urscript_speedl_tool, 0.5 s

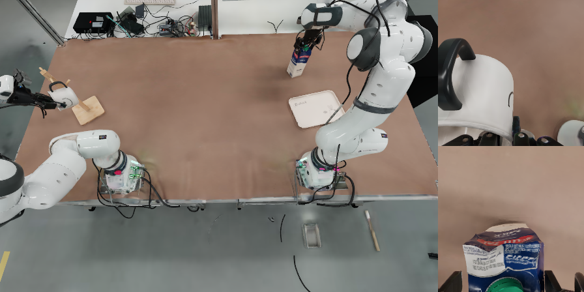R 490 887 950, 0 100 -2, 96 1 29, 85. L -741 753 502, 49 84 24, 73 -25 -64, 10. Camera 1061, -2 93 36, 100 2 0

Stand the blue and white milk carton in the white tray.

speedl(in_tool([0.000, 0.000, 0.000, 0.00, 0.00, 0.00]), a=5) # right
rq_move(121) # right
speedl(in_tool([0.112, 0.145, 0.101, 0.00, -0.20, -0.29]), a=5) # left
rq_move(254) # left
